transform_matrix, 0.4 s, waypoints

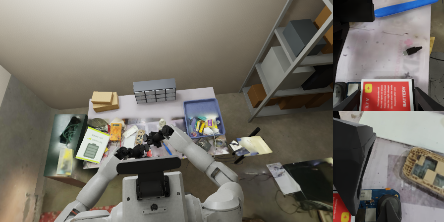R 462 65 31, -11 70 -71, 99 15 -1, 0. L 399 67 31, 12 -69 -71, -99 -16 0, 56. Camera 16 -48 1325, 47 -3 -88, -10 -99 -2
right matrix: -0.102 0.988 -0.113 0.462 0.698 0.152 0.700 0.065 0.709 -0.007 -0.705 0.031; gripper: 0.000
left matrix: 0.114 -0.987 0.115 0.399 -0.702 -0.162 -0.693 0.067 0.703 -0.002 -0.711 0.031; gripper: 0.056

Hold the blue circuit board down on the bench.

right matrix: -0.106 0.989 -0.102 0.464 0.700 0.147 0.699 0.063 0.706 0.003 -0.708 0.018
left matrix: 0.116 -0.986 0.118 0.401 -0.702 -0.166 -0.692 0.069 0.702 -0.002 -0.712 0.024; gripper: 0.045
